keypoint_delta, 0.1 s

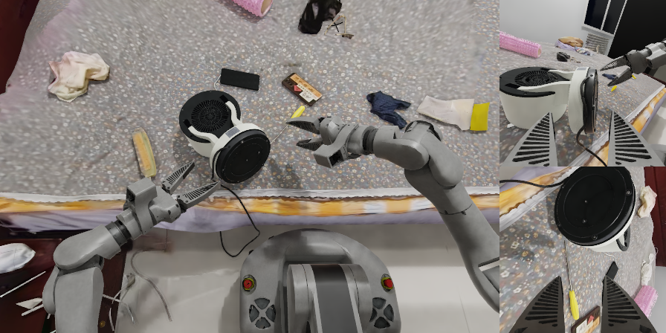R 128 692 367, -57 68 46, -44 -73 53, 73. L -146 671 224, 65 38 66, 76 -23 -61, 99. Camera 822, -2 94 35, 100 2 0

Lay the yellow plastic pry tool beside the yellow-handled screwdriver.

R509482511520514476517526503 L492496490503499496496500503
